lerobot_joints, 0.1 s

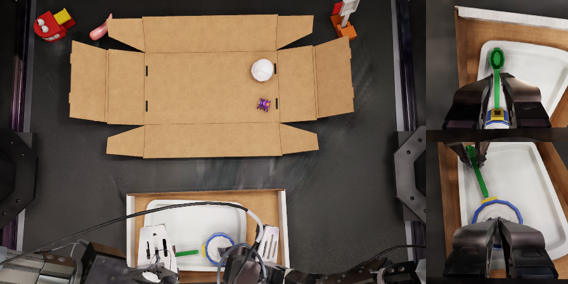R joints 32 21 30 -86 31 119, -150 -14 41, 15 72 -68, 98 -21 0, 0. L joints -24 22 15 0 53 146, -163 97 28, 0 0 -100, 99 13 0, 7. Camera -10 5 717, 12 0 -99, 0 -100 0
{"right_j1.pos": 32.0, "right_j2.pos": 20.8, "right_j3.pos": 30.1, "right_j4.pos": -86.0, "right_j5.pos": 30.6, "right_j6.pos": 118.8, "right_grip.pos": 0, "left_j1.pos": -23.7, "left_j2.pos": 21.5, "left_j3.pos": 14.9, "left_j4.pos": -0.3, "left_j5.pos": 52.6, "left_j6.pos": 146.3, "left_grip.pos": 10}

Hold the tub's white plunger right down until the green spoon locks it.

{"right_j1.pos": 32.1, "right_j2.pos": 21.5, "right_j3.pos": 30.3, "right_j4.pos": -85.0, "right_j5.pos": 30.2, "right_j6.pos": 118.3, "right_grip.pos": 0, "left_j1.pos": -23.2, "left_j2.pos": 22.4, "left_j3.pos": 13.3, "left_j4.pos": -0.4, "left_j5.pos": 53.1, "left_j6.pos": 146.5, "left_grip.pos": 0}
